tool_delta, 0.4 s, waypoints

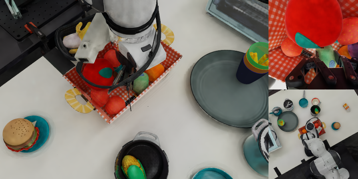R -4 520 307, 0 100 0, 25 0 97, 45. Camera 563, 1 88 47, 100 -1 0

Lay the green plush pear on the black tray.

R509516382500500512460
